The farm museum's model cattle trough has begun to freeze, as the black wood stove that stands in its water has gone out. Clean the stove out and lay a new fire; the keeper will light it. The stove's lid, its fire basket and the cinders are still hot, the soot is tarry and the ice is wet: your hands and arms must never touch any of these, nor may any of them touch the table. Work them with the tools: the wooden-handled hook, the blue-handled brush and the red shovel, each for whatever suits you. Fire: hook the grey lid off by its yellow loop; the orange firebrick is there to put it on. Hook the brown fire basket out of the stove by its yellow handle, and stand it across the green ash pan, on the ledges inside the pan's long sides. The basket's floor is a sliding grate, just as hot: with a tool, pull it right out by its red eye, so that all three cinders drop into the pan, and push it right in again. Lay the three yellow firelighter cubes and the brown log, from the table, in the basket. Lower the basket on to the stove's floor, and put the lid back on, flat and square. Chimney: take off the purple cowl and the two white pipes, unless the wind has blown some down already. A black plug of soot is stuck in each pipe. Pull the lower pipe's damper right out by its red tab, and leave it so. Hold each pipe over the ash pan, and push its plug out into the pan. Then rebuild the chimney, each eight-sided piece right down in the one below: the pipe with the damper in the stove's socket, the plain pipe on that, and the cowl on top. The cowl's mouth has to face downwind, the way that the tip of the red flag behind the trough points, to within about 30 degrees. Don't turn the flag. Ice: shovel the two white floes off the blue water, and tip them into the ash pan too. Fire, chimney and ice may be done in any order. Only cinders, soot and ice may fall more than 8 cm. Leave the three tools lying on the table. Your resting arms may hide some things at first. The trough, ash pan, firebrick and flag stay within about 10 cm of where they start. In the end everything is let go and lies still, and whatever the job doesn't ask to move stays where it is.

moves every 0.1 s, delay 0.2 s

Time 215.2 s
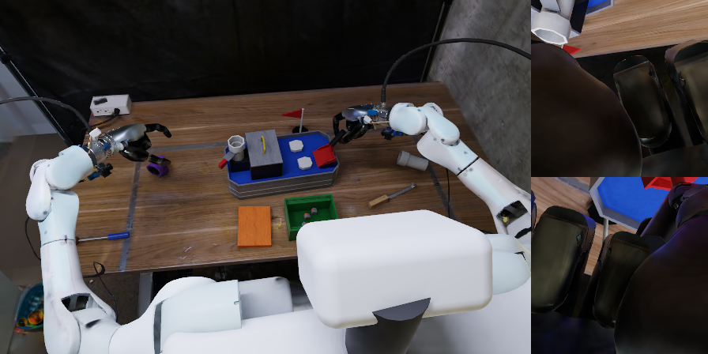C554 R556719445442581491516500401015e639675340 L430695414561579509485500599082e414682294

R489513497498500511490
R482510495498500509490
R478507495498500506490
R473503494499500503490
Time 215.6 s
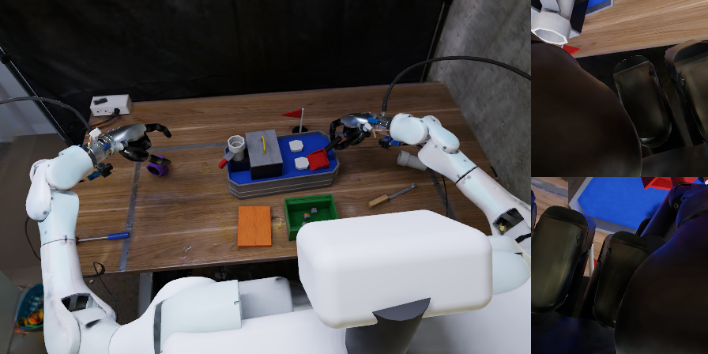C554 R552723444433574489516500401015e637679339 L430695414561579509485500599082e414682294

R471501494
R471499494
R472499494
R477498495
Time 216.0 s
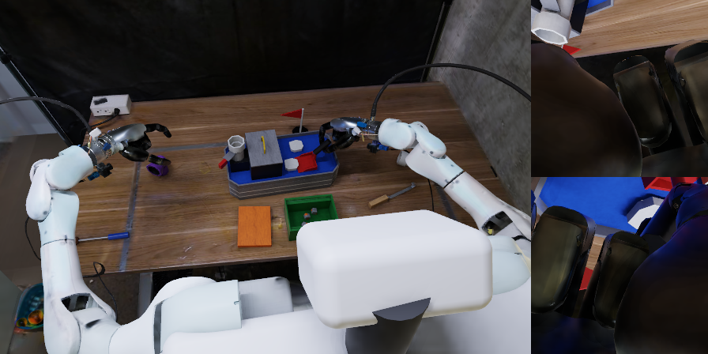C554 R542724442432572489515500401015e634682340 L430695414561579509485500599082e414682294

R480498495
R483498497
R483498497
R493498498499499506490
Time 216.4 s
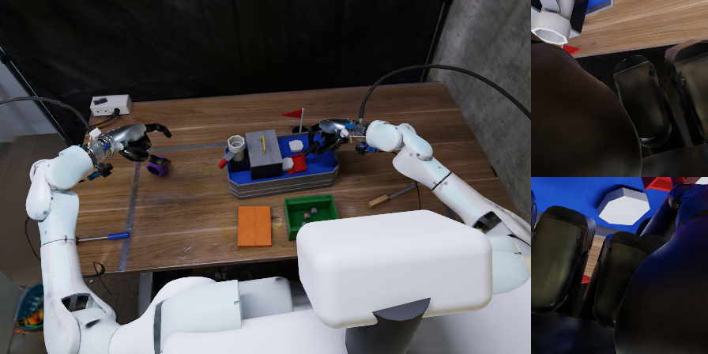C554 R534724441432572489515500401015e631685341 L430695414561579509485500599082e414682294

R503499499499499511490
R516497504498501512490
R519494503497501511490
R521487505498501510490
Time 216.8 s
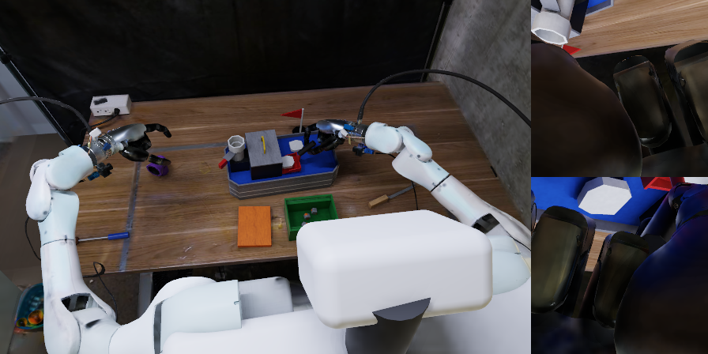C554 R534722440422561486517500401015e631686339 L430695414561579509485500599082e414682294

R521482505499501510490
R515488504500501505490
R508497502
hold
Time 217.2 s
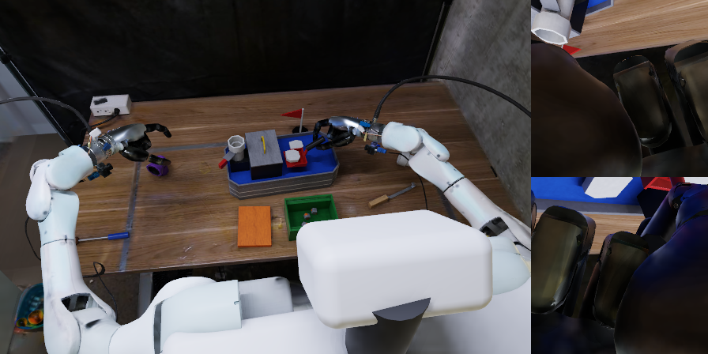C554 R540717442416553486516500401015e633685337 L430695414561579509485500599082e414682294

hold
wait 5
R503498489
R506498479500498500490
R510501470500495499490
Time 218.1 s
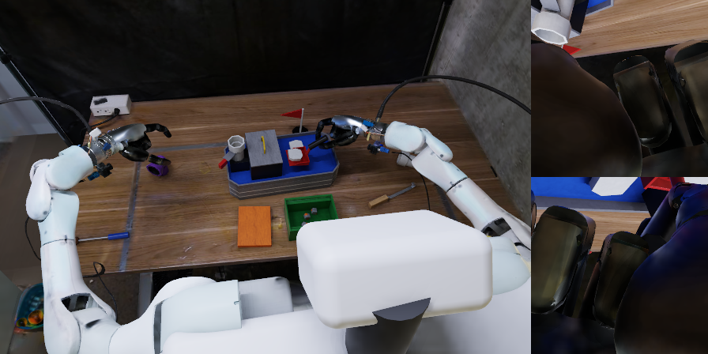C554 R541716440416553486516500401015e635684335 L430695414561579509485500599082e414682294

R512503466499494499490
R514505465499494498490
R515507466500493498490
R514510466500493498490
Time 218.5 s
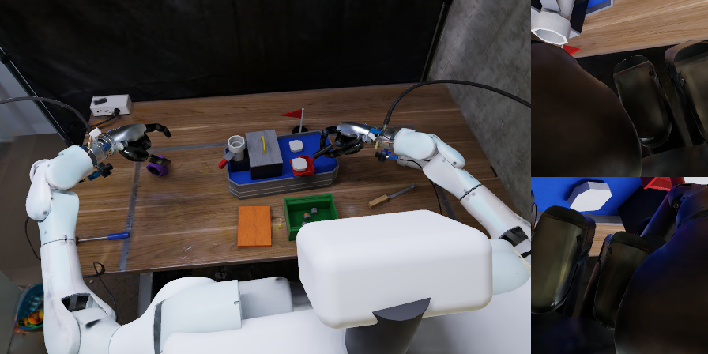C554 R545716426418554479525501403015e642681327 L430695414561579509485500599082e414682294

R514513467499494498490
R513515466499494499490
R512515466499494499490
R509513469500497497490
